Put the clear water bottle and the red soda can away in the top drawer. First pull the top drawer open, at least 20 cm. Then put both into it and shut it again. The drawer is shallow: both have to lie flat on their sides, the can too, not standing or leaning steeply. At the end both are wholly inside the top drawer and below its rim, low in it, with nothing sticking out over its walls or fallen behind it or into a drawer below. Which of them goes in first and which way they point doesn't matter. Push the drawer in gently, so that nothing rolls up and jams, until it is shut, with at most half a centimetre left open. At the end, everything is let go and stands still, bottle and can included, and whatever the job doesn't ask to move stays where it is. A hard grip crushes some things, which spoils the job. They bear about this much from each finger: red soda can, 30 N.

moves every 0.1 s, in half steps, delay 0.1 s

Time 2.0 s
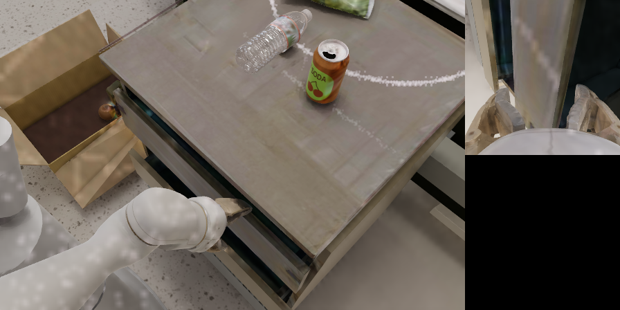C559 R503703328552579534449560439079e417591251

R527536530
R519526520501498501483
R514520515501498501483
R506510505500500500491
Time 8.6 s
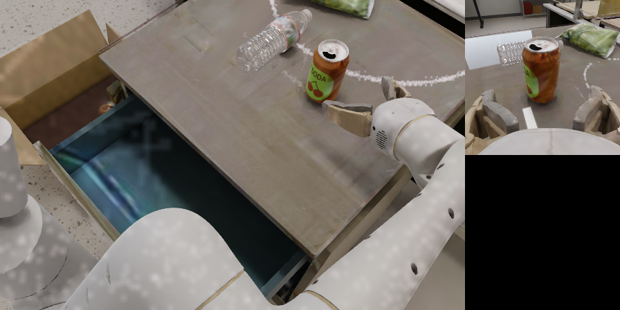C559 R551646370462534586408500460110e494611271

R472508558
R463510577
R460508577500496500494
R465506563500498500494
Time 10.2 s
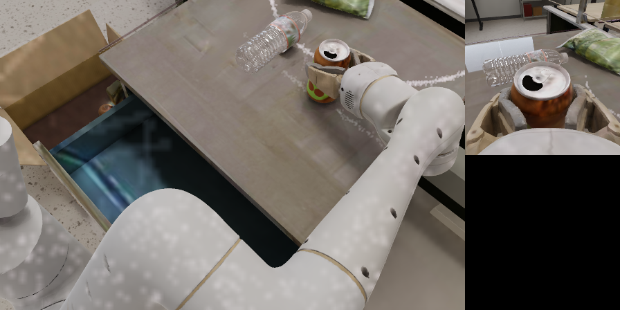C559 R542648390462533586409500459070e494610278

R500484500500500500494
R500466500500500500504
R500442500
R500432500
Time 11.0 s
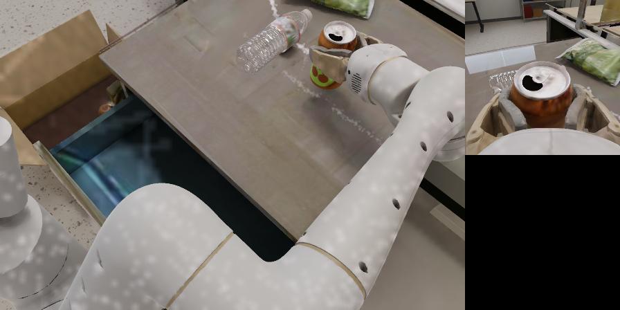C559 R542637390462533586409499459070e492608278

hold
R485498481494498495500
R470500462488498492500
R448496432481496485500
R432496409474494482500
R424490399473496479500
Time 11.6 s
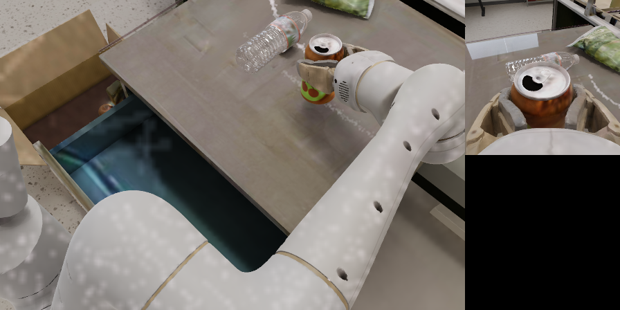C559 R534639380462546580410501456070e484603273

R423492398473496479500
R420492395473494479500
R420492398473494479500
R420492398471494479500
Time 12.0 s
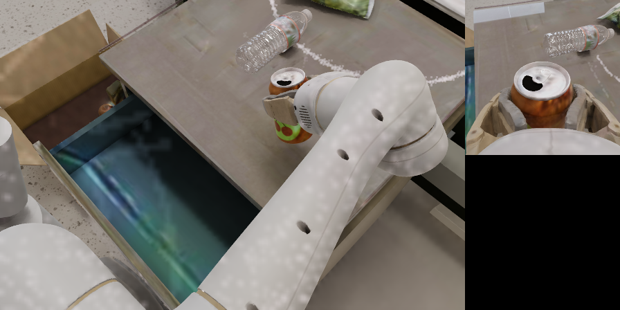C559 R519639359467567567412505452070e465595261

R420494398471494479500
R418494399473494479500
R420496398473494479500
R421508399470494476500
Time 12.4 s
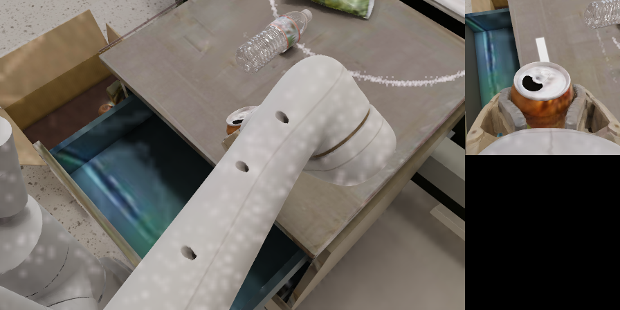C559 R503639338475584549416506447070e445592251

R423520401466494475500
R433548410463492472500
R444572422462492471500
R462598441462492474500
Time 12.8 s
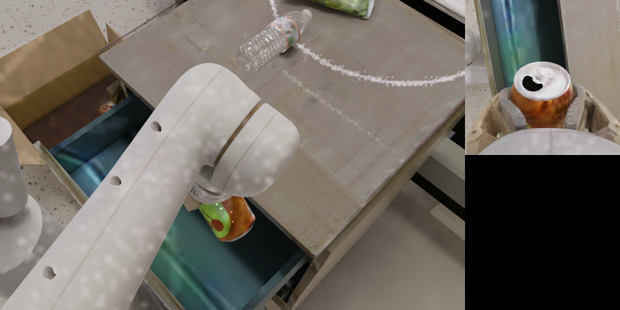C559 R489648319490596524420507441070e426592243

R477612460465492476500
R490622475468492479500
R499624486469492480500
R501626490469492480500
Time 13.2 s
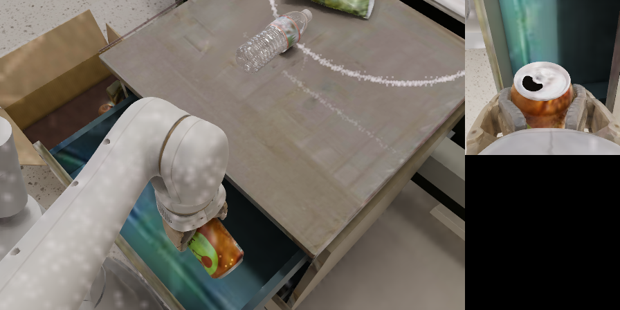C559 R486671311507600500424506435070e420593243

R501628490469492480500
R501628490472492483500
R502628491474492487500
R500626494483494492500
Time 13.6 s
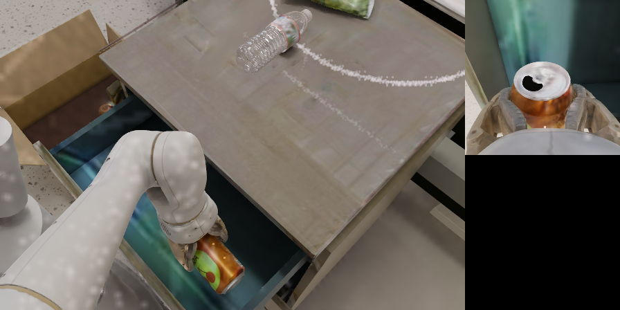C559 R487697309522596481427503432070e430591250

R497626497492494500500
R497598494496496502500
R496574496
R497546497
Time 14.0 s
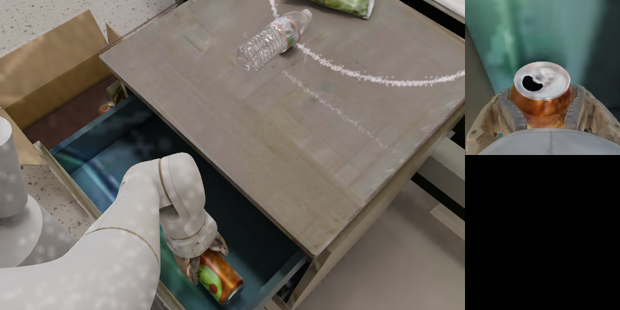C559 R487719309525594477428502430070e447591260

R497528497
R499512499499500501523
R499506499499500501523
R499502499500500500514
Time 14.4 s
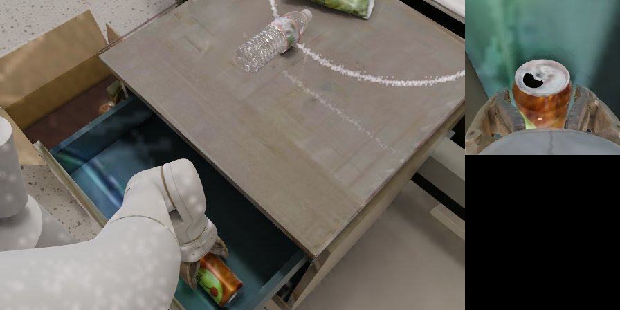C559 R487724309524594476429501430084e452591264

hold
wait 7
R497480503
R495460506501502501500
R491422516506508500500
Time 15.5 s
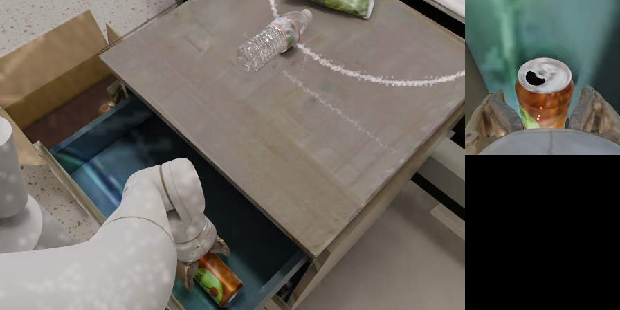C559 R486722309524594476429500430091e449591262

R488394519507510498500
R490374523514516499500
R494370524520524499500
R500370524524530497500
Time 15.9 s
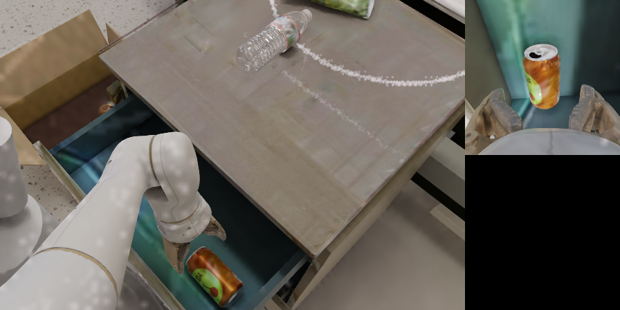C559 R484700312522595479423504437091e434591253

R500372524525532499500
R501372528527534500500
R505372534527534500500
R513382552530536500500
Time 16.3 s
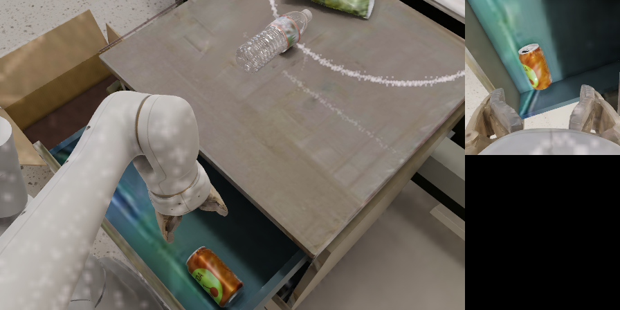C559 R484674318519598492410514458091e423592247

R521394570533538500500
R530418589531538501500
R538436604528538501500
R541460615526534502506
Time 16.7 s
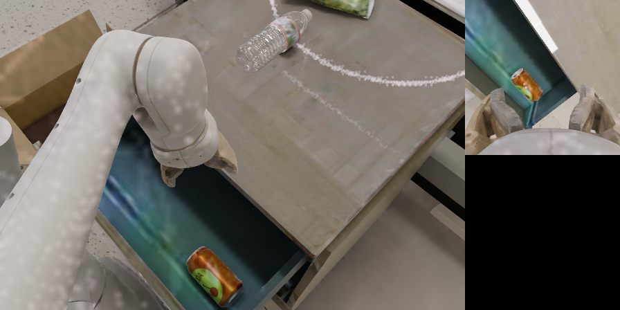C559 R489653333520598509403521491091e427591248

R543476622526530502506
R545490624524528503506
R546496625524528503500
R546498625523526502505
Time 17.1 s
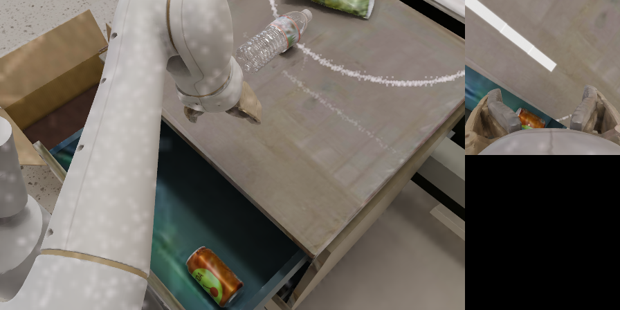C559 R499648358524595521404519520098e446591257

R543496625523526502500
R543496628523528502505
R543498625523528502500
R545498627523528502505
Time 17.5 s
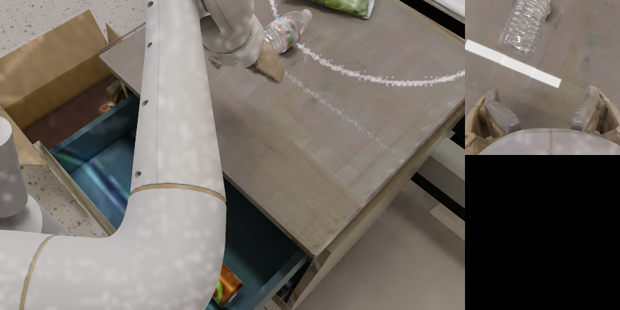C559 R509646383530590532411514544104e464593270

R543498625523528502500
R539500618521524503505
R538500610520522502500
R530500581513518501500
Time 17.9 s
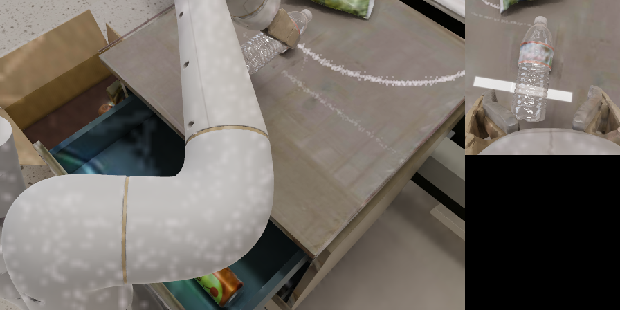C559 R518644407537584540422504563109e476596286

R517502559507512501500
R510500531504506501500
R503504511
hold
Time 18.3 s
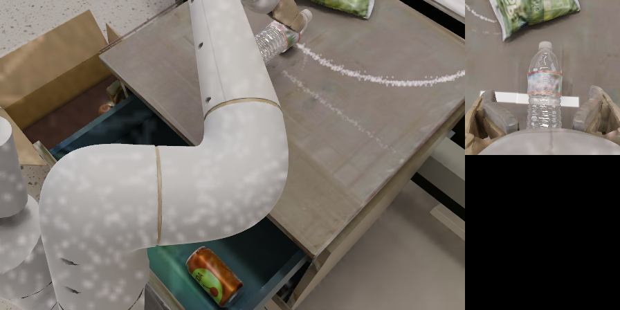C559 R522644417540582541427500569110e481598295

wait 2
R504514501
R503528503
R506560503
R506580505
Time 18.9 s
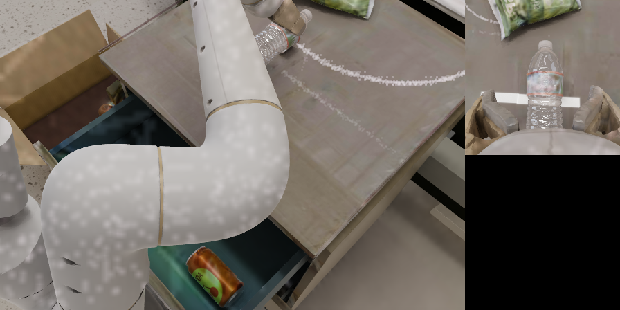C559 R522648418539582542428500569110e482599295

R507580507499500499494
R509568508499500499494
R506546505500500500488
R504528504499500501488
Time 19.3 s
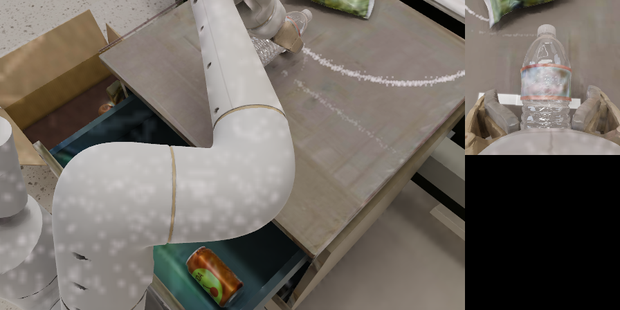C559 R524662420540582542428500569103e484600296

R501512501499500499488
R501504501499500499488
R499502501500498500488
R499500501500498500488
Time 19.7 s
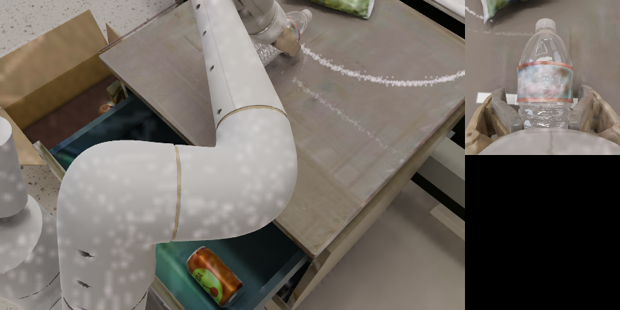C559 R524664420540582542428500569085e485601297

R499500499500500500488
R499502499500500500488
R500500500500500500488
R500500500500500500488
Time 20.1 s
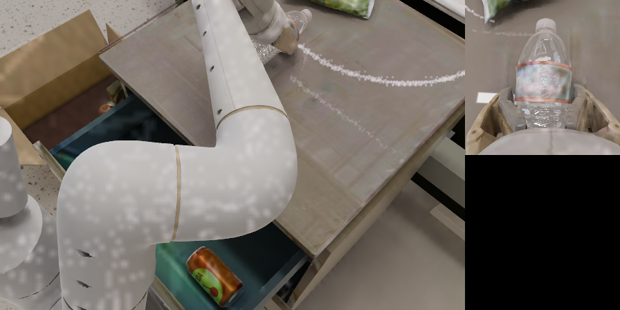C559 R524664420540582542427500569069e485601297

R500500500500500500488
R500500500500500500488
R500500500500500500494
R500500500500500500494
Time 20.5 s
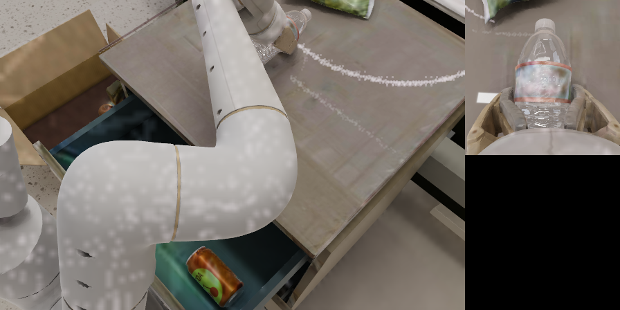C559 R524664420540582542427500569067e485601297

R499480499500500500494
R497460497500500500504
R496436499
R496426499
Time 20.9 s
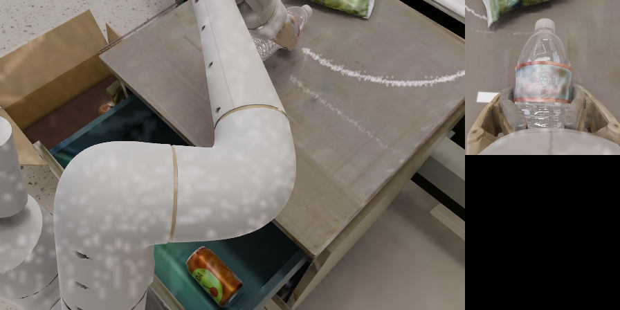C559 R524660419540582541428501569067e484600296

R496452502
R497484503
hold
hold
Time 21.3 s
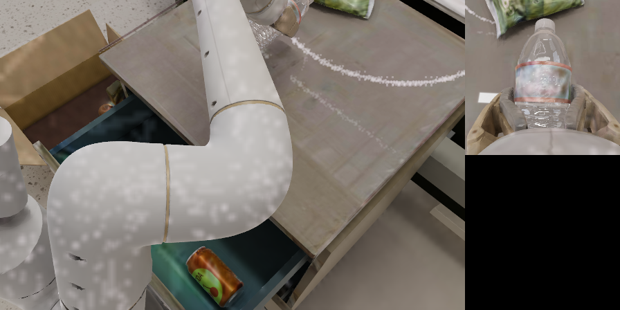C559 R524652419540582542427500569067e482599295

R481498483500492500500
R463496464500484500500
R440490432500474500500
R421488415500464500500
R414484404501462499500
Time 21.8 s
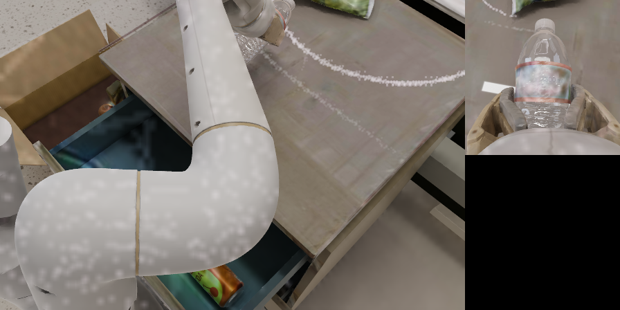C559 R513652410532582547417500556067e475596284

R413486400501462499500
R413486400501464499500
R414486401501464499500
R413488403500464497500
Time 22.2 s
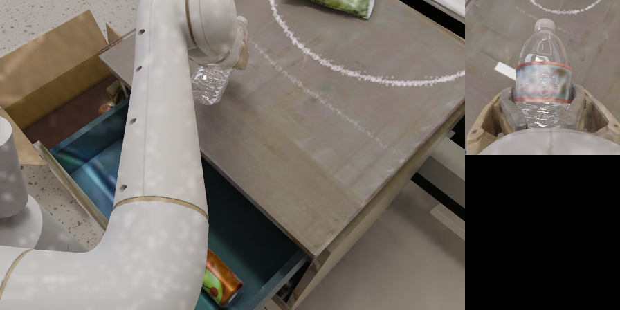C559 R493650391515582555404499528067e454592263

R413488403500464497500
R413488403501464499500
R416488402501466499500
R416502402500462497500
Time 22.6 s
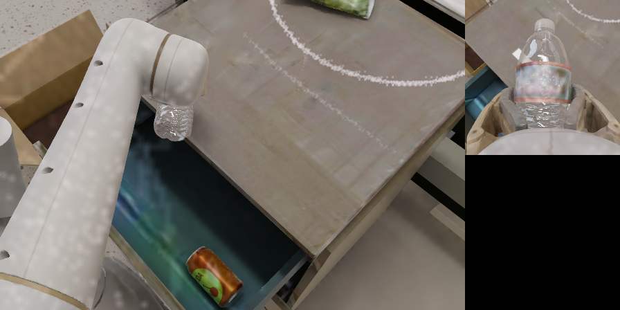C559 R473649371498582557400499498067e429591251

R413514405500458497500
R425546416501458499500
R434574427501456499500
R456604450499460499500
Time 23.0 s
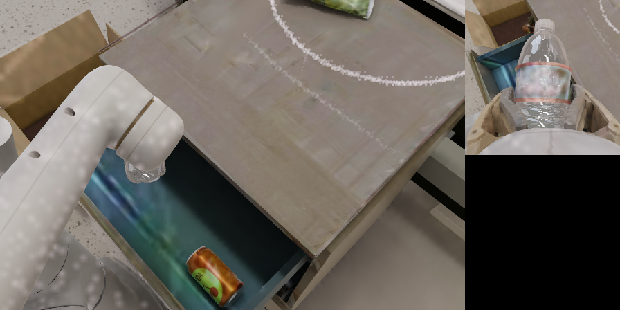C559 R456655353480581555406500466067e412593244

R473620470500462500500
R485632484499466501500
R494634492496470502500
R496634496497472503500
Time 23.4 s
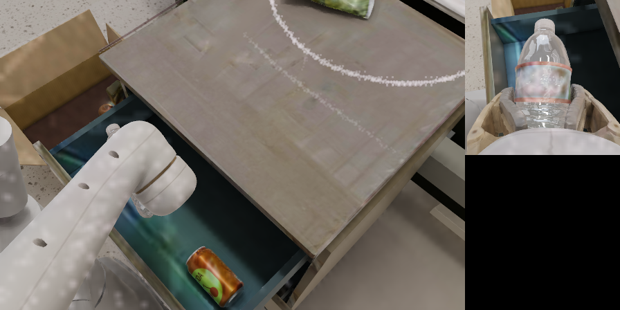C559 R451680347468582548418502442067e420593245

R494636495497474503500
R495636493496484504500
R494632495496492504500
R494606495
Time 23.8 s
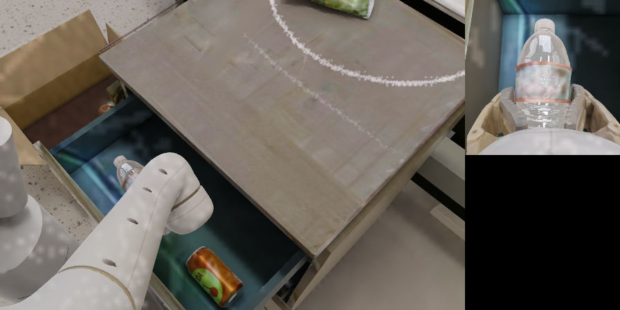C559 R451707346461582543428502431067e441591255

R491580495
R496550496
R496532496
R499514499500500500524
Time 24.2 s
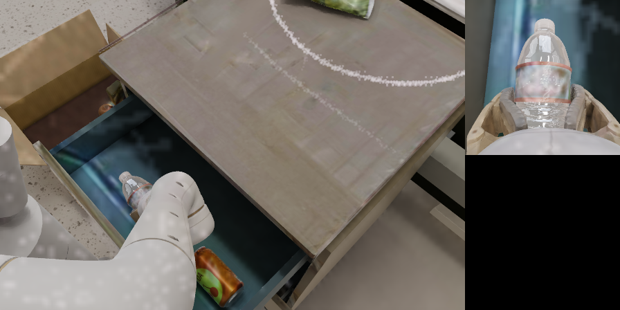C559 R450721346460582541428500430067e455592263

R499506499500500500524
R501502499500500500515
hold
hold
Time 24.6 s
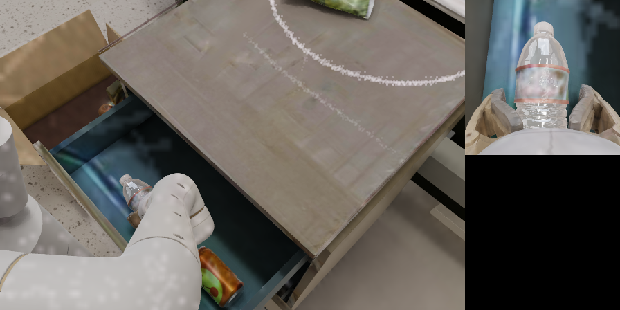C559 R450722346460582541428500430089e456593264

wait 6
R501478496
R505454491
R515412489
R519384485
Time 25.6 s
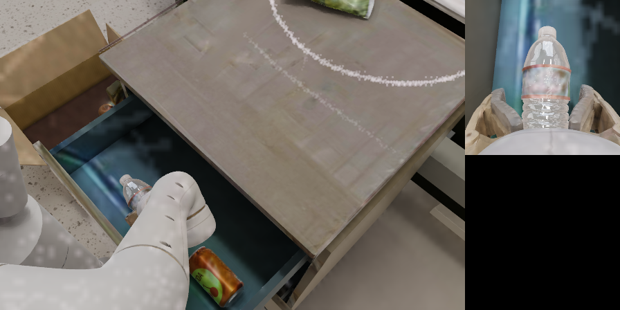C559 R450716344458582540429498430089e450592260

R522374469501504493496
R519378452499504489500
R508416416495504482484
R499452388489504476486
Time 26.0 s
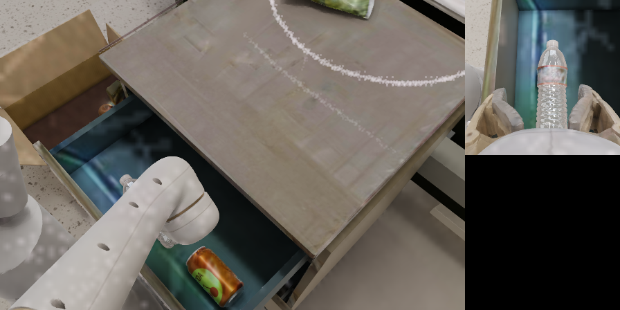C559 R453694334462584538428499430083e425592247

R494492381487504475479
R493518391487504475485
R494556432492504485487
R496584478498502493494
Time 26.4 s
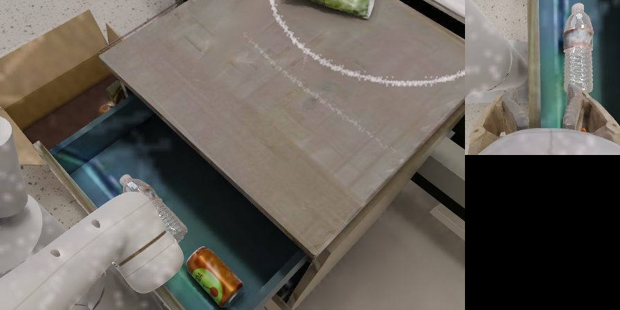C559 R452694312476592531427505432058e400596240

R497576494499500499495
R497556497
R515526516500500497492
R531506531501502493493
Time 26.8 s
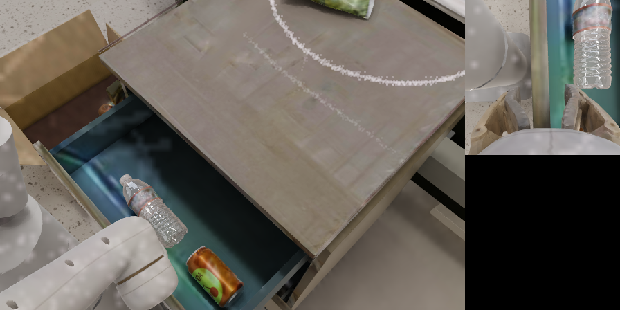C559 R453708310479593531426506433051e403595241

R542496543505504486500
R549492547506506478500
R557490554509506473500
R555490555509504473500
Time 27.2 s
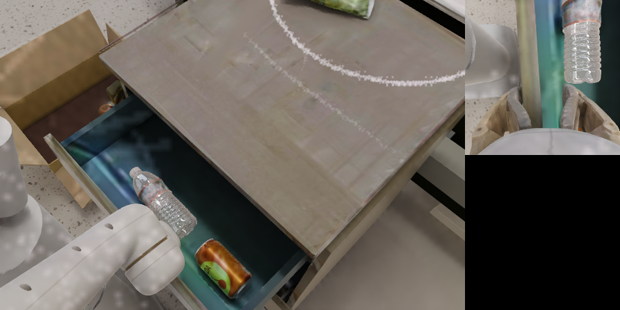C559 R462708317491594534425516436047e408594243

R558490555507504471500
R558488555507506471500
R555488555510504471500
R552488555510502471500
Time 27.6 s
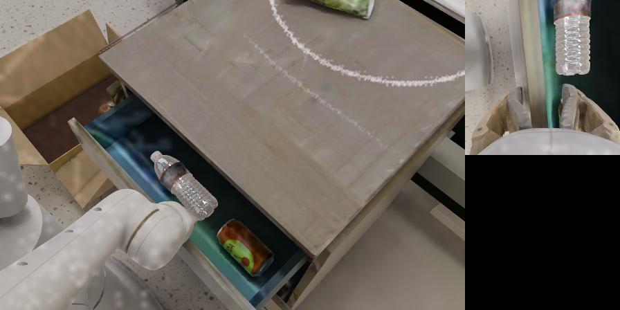C559 R474707328513592538428535440047e411593246

R549490553509502473500
R548492551509502475500
R542492546507502477500
R536494543506500481500
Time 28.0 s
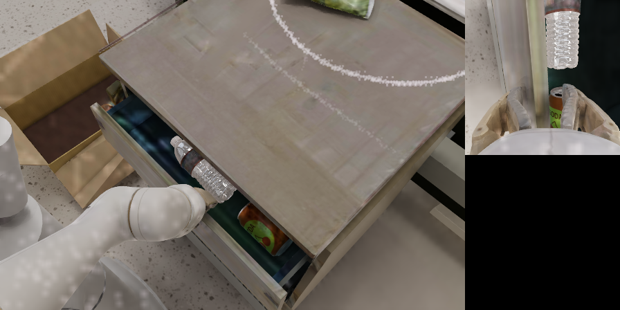C559 R486705337532585542435552444047e415591251

R530496538506500484500
R526496534505500486500
R520496526504500487500
R517496523504498490500
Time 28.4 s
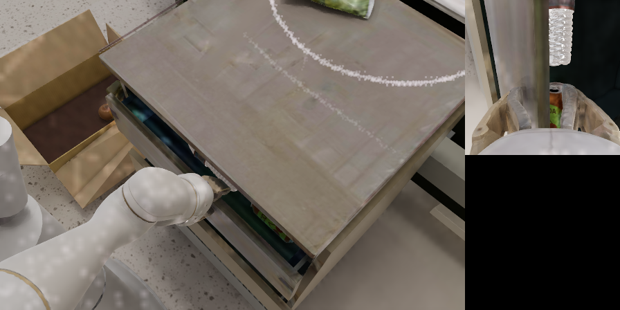C559 R492704344543579544442562447047e421590254

R512496519504498493500
R509496517503500494500
R505498510
R500498506
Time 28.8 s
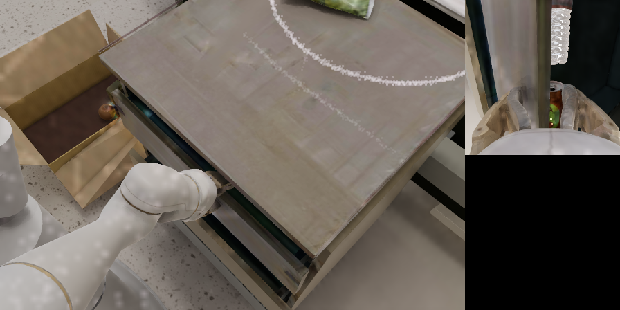C559 R495704346547576546446566447047e425590255

R499498504
R499498504
R499498504
R499498504
R499498504
R499498504
R499498504
R499498504
R499498504
R499498504
R491492495500500500513
R481486485500500500513
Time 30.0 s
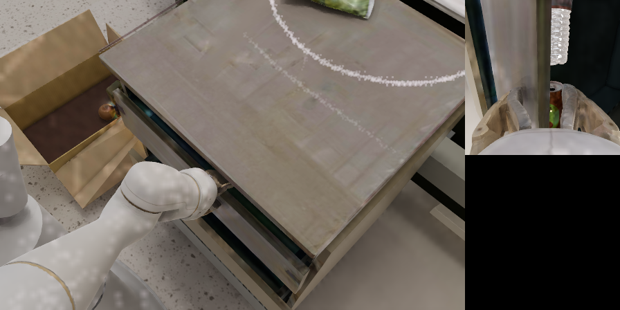C559 R495703347547575546446566448049e423590255

R478468459499502499516
R477456436499502499510
R488450427500504497522
R497464449500504497518
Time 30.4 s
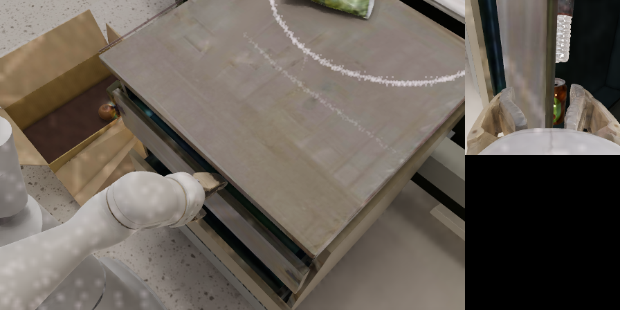C559 R489697340545576547446565447071e406592252

R495460449500502497509
R495466449499502499516
R501468457503502497516
R502486477501500499508
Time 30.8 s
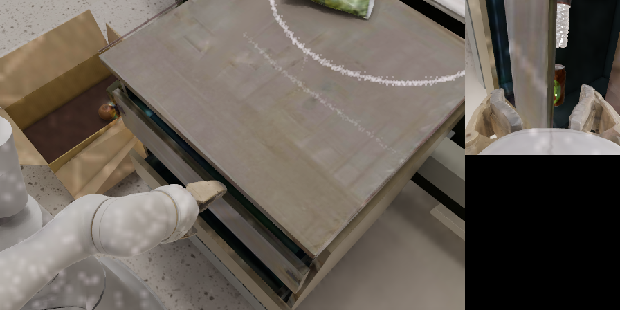C559 R488690331546576546446565447095e394597243

R502496489
R501504493
R502504491
R502504491
R501504493
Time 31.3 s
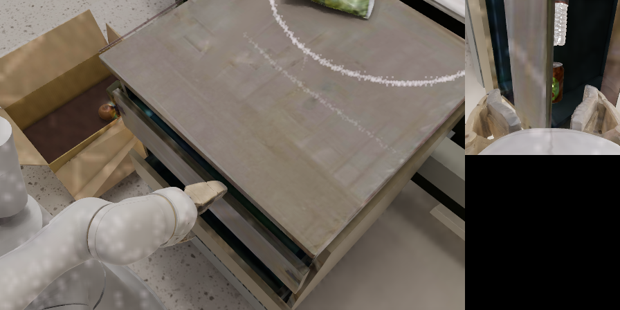C559 R488688329547575547446566447099e393599239

R500502494
R501502496
hold
hold
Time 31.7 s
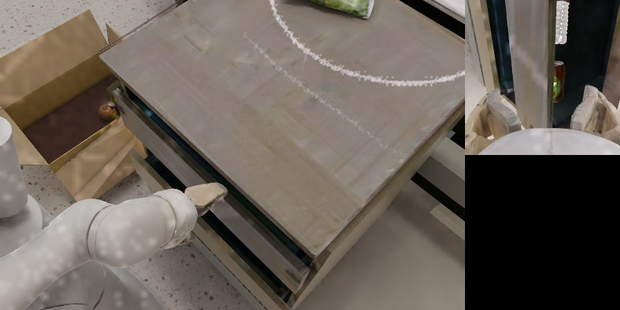C559 R488688329547575546446566448099e392599239

hold
hold
hold
hold
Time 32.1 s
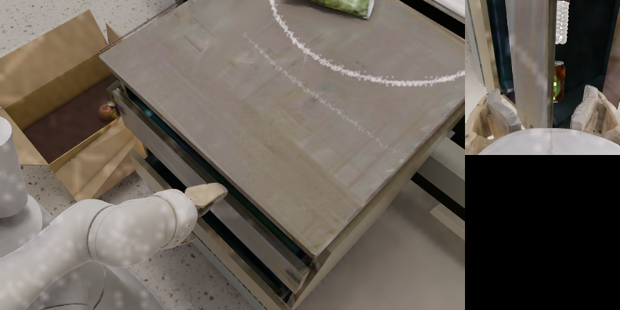C559 R488688329547575546446566447099e392599239

hold
hold
hold
hold
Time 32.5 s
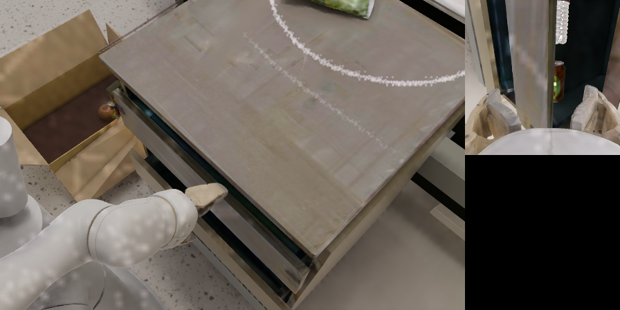C559 R488688329547575546446566447099e392599239

hold
hold
hold
hold
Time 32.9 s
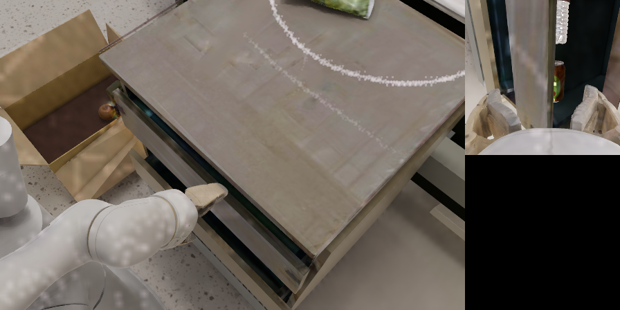C559 R488688329547575546446566448099e392599239

done
